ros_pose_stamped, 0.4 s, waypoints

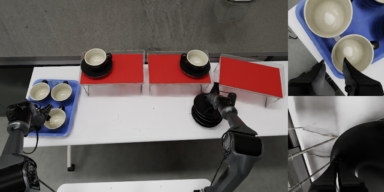R 475 -392 61, 60 -12 -79, -78 15 -61, 0. L 323 405 118, 16 11 -98, 81 -58 7, 30. Camera 1 0 936, 48 -5 -88, -4 -100 3
right_pose: {position: {x: 0.4754, y: -0.3916, z: 0.0613}, orientation: {x: -0.601, y: 0.732, z: -0.250, w: 0.203}}
right_gripper: {position: 0.0000}
left_pose: {position: {x: 0.3227, y: 0.4046, z: 0.1185}, orientation: {x: -0.885, y: -0.456, z: -0.098, w: 0.012}}
left_gripper: {position: 0.0299}

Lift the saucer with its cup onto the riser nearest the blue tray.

right_pose: {position: {x: 0.4727, y: -0.3908, z: 0.0599}, orientation: {x: -0.600, y: 0.736, z: -0.243, w: 0.200}}
left_pose: {position: {x: 0.3194, y: 0.4039, z: 0.1156}, orientation: {x: -0.885, y: -0.456, z: -0.087, w: 0.014}}
left_gripper: {position: 0.0302}
